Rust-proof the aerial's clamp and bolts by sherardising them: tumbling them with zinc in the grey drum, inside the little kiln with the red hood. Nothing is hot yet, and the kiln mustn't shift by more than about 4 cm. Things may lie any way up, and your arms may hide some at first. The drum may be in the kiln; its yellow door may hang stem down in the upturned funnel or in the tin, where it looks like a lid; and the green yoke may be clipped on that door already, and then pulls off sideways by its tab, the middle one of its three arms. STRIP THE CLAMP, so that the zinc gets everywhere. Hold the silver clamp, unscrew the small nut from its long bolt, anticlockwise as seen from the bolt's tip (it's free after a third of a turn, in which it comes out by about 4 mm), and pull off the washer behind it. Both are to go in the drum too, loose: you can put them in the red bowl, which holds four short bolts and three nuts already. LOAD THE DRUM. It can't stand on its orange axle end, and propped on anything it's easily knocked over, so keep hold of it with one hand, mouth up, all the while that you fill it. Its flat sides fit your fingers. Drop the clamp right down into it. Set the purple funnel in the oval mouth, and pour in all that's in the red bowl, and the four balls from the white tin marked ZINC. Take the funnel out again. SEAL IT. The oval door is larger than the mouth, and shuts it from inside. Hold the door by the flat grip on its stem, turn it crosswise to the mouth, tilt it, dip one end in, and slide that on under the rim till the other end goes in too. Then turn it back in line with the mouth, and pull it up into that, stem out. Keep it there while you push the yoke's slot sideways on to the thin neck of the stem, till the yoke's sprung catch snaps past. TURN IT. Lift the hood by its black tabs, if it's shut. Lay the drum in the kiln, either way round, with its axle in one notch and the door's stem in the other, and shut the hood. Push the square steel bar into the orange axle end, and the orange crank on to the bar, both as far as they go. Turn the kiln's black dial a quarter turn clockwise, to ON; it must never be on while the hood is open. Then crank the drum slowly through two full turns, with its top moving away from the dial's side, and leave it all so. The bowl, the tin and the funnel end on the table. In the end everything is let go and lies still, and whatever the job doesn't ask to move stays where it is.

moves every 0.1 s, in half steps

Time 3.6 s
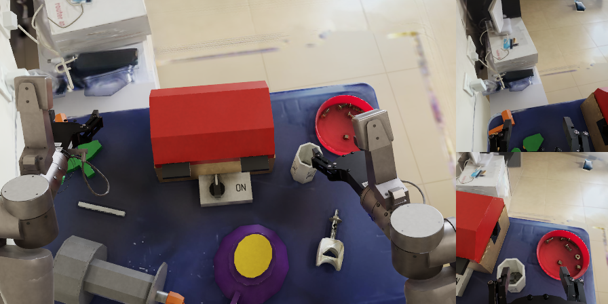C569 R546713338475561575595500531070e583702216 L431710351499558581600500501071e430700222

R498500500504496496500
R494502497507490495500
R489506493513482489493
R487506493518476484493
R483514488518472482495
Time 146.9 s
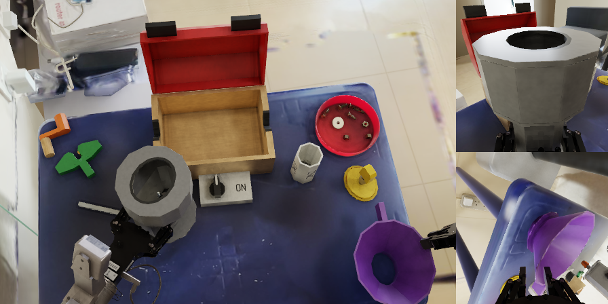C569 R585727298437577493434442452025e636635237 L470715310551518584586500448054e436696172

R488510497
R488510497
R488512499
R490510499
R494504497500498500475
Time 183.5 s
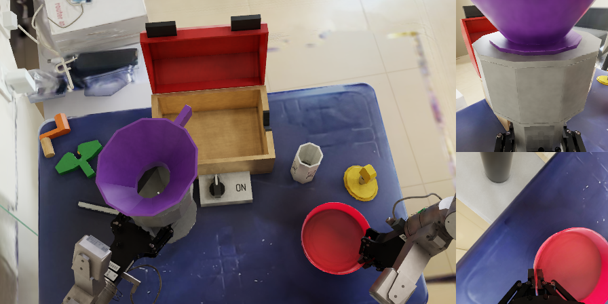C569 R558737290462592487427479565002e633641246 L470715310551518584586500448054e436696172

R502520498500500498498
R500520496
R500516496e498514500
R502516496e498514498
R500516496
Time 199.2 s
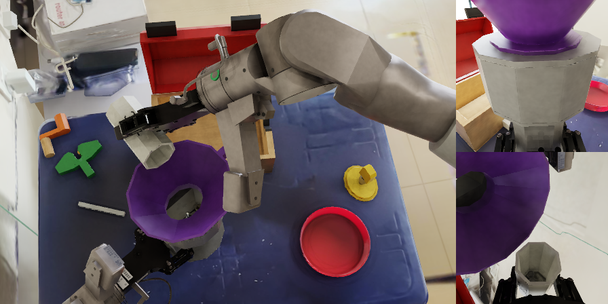C569 R466663321425566500439430462046e589626290 L482715302571516568569500428054e429695175

R509500489522500518490
R509496489520500518490
R509496489520500518490
R509494491520500518490
R509494489520500518490
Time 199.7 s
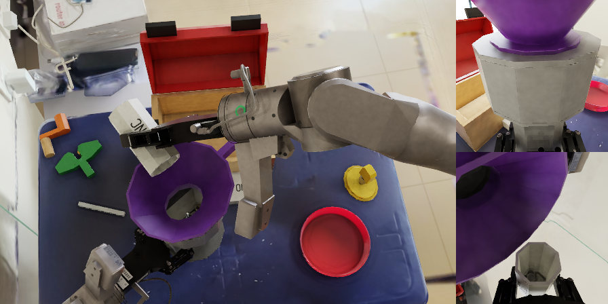C569 R468661319415551512451431447046e600633286 L482715302571516568569500428054e429695175

R509492489522500518490
R509492489522500518490
R511492489520500518490
R511492487520500518490
R511492489520500518490
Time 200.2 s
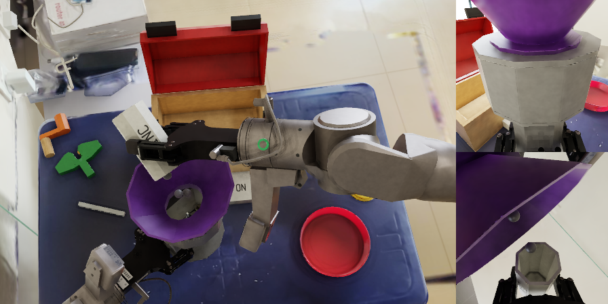C569 R470658317407532520463436433046e608639281 L482715302571516568569500428054e429695175

R511494487521500516490
R509502493511502509490e516524485
R505506494e505516492
hold
hold
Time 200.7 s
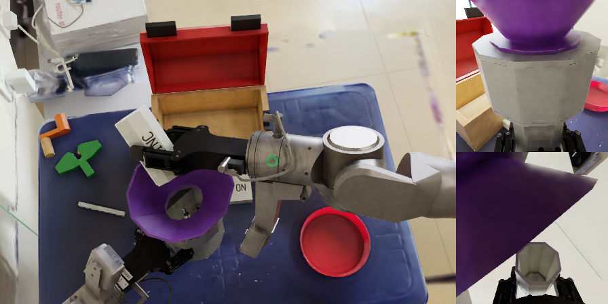C569 R471657315406525523467439428046e610642278 L482715302571516568569500428054e429695175

hold
hold
hold
hold
hold
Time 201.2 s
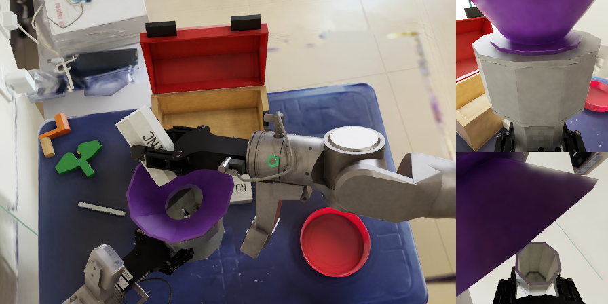C569 R471657315406525523466439429046e611642278 L482715302571516568569500428054e429695175

hold
hold
hold
hold
hold
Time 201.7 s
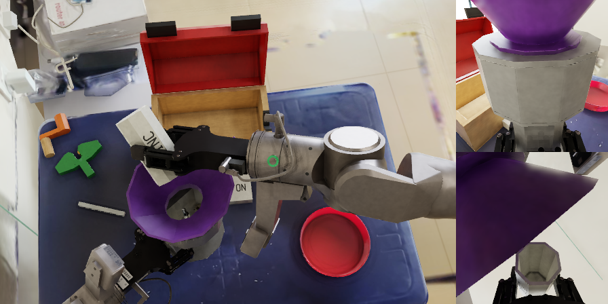C569 R471657315406525523466439428046e610642278 L482715302571516568569500428054e429695175

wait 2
R498500502494500495490
R497498506489500491490
R495488510481500486490
R497482512474502483490
R517466508471506491490
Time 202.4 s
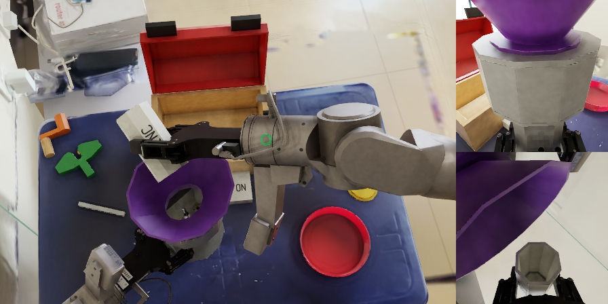C569 R471656316410539518458430442046e608638280 L482715302571516568569500428054e429695175

R538458504470512499490
R554462501470518503490
R559464496471518505490
R561472494471518505490
R561478496469518505490
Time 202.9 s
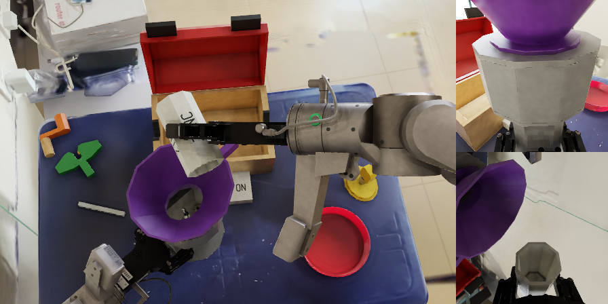C569 R485648315411542519454416472046e617635272 L482715302571516568569500428054e429695175

R561486496469518505490
R561490496469518505490
R561498494469518505490
R563502496469518507490
R563508494467518507490
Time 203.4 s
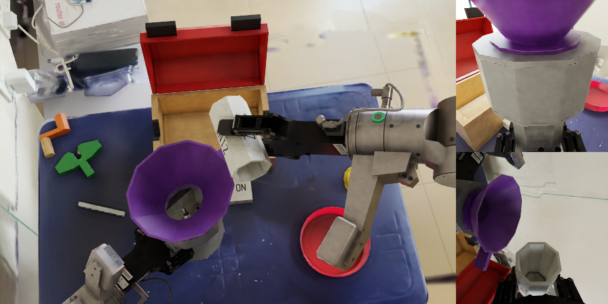C569 R501647314412543521457410506046e627634260 L482715302571516568569500428054e429695175

R563514496467520505490
R561520494467518505490
R561526494467518505490
R563534496467518505490
R561538494467518505490
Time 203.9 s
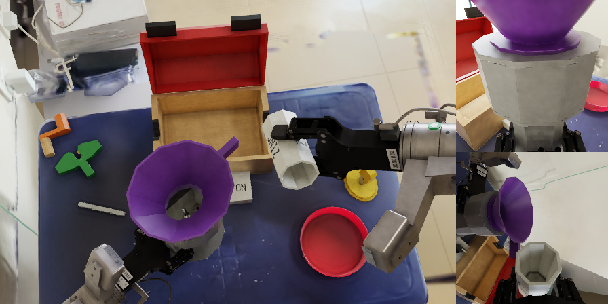C569 R516653312414545522465415539046e634634246 L482715302571516568569500428054e429695175

R561544494467518505490
R559548492467518505490
R539534496478512502490
R535534495480510502490
R545542494475514506490
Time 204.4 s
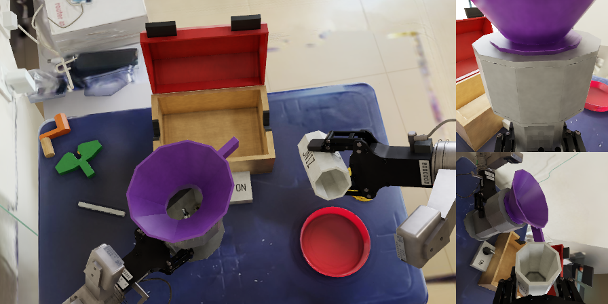C569 R528662310415548522474426562046e637634235 L482715302571516568569500428054e429695175

R540540498480512504490
R538542498480512502490
R543550494474514503490
R541546496476512504490
R541548496478512504490
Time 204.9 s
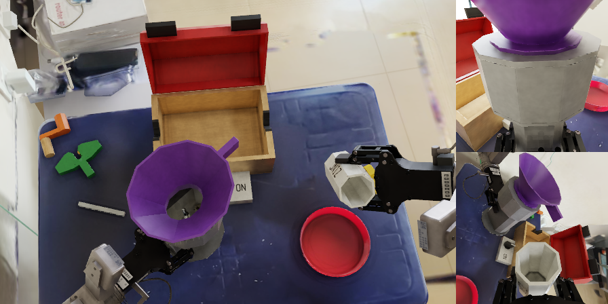C569 R538673309416549521484439577046e638632228 L482715302571516568569500428054e429695175

R545554496478514504490
R543556496478512504490
R541556496478512504490e501484494
R543560496476514504490e500484498
R543566494476514502490
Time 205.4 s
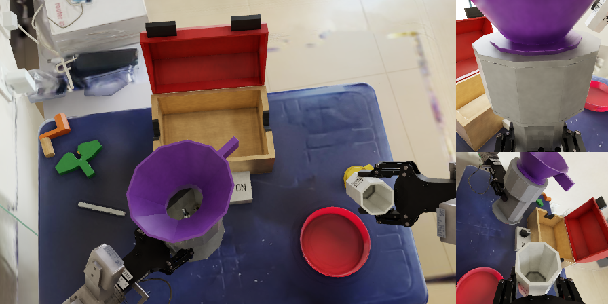C569 R549687308416551520495455589046e638630225 L482715302571516568569500428054e429695175

R541564494478512502490
R541564494478512504490
R541566496478512504490
R524546496486508503490
R522546496486506503490
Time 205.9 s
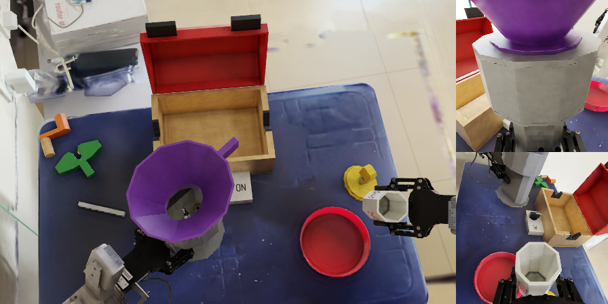C569 R557700307417552520504470595046e638630226 L482715302571516568569500428054e429695175

R526554497481508504490
R535568493480510504490
R523546494488508503490
R523548494486508501490
R524558498484508502490
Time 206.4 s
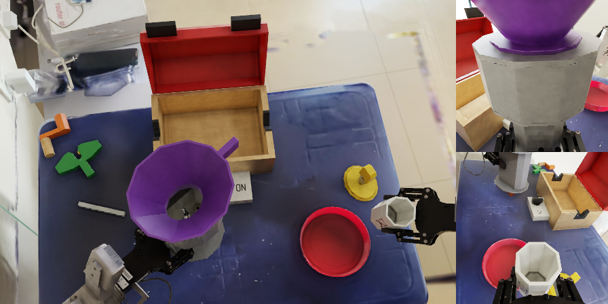C569 R565714307417553519512484598046e637633231 L482715302571516568569500428054e429695175

R531570495482508502490
R521548494488506503490
R519544496490506501490
R516546498488506503490
R517546496488504503490
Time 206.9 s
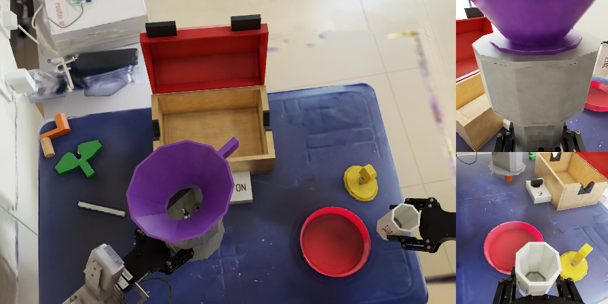C569 R570726306417553518518496598046e636636236 L482715302571516568569500428054e429695175

R515540495492504501490
R510528497494504499490
R504524496
R500520500
R500520500
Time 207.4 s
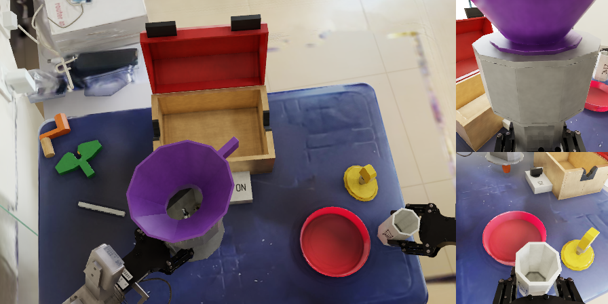C569 R572732306417554517520499598046e635639239 L482715302571516568569500428054e429695175

R500518500
R500518500
R500518498
R500516498
R500510500498500502523
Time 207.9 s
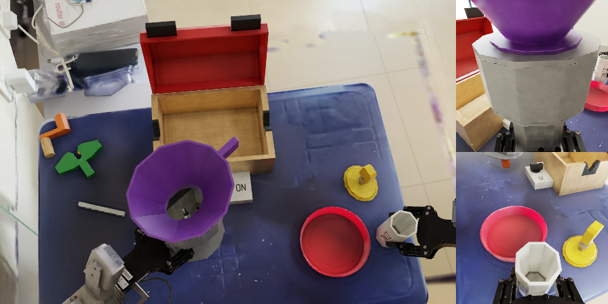C569 R573736306417553517520499598048e635641241 L482715302571516568569500428054e429695175

R498504500498500502523
R498502500500500500517
hold
hold
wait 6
R510494497
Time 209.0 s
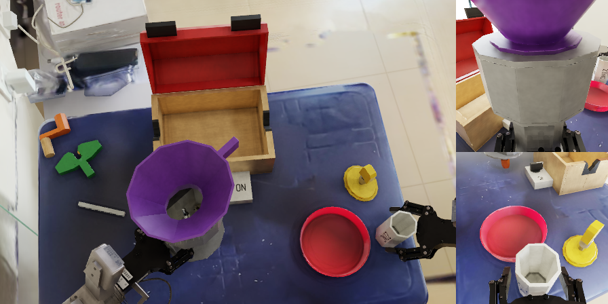C569 R573736305417553517520500598067e635641241 L482715302571516568569500428054e429695175

R520488496
R541476494
R557466494
R561448494504500498500
R557436492506498499500
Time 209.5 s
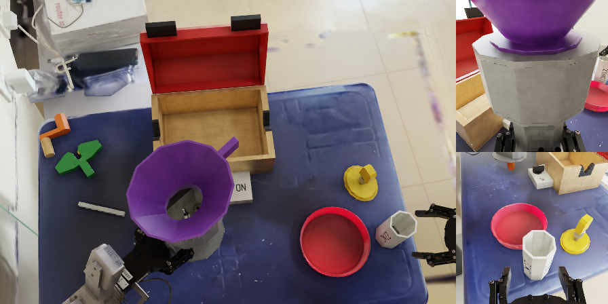C569 R583728302417553516518500598067e636636235 L482715302571516568569500428054e429695175

R504420496510490501492
R454412499516484502492
R428410499518480502493
R434416497518482502500
R438424500516482504493
